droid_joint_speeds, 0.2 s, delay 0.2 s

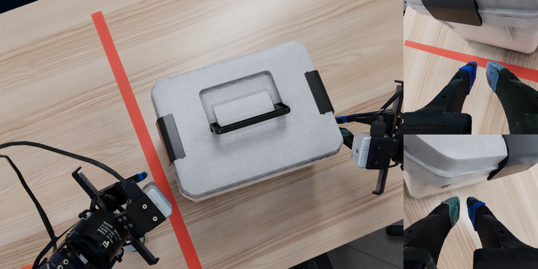R joints 3 70 -55 65 13 0 38, 258 -279 84, 66 49 -57, 75 -39 53, 8. L joints -15 -37 56 91 -1 -13 11, 283 20 97, 51 -63 -59, -86 -29 -43, 12. Camera 134 -7 817, 25 -10 -96, -37 -93 0

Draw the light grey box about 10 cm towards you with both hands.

[0.01, -0.03, -0.01, 0.19, -0.02, -0.05, -0.23, 0.92, -0.01, 0.25, 0.07, -0.08, 0.09, 0.06, 0.13, 0.87]
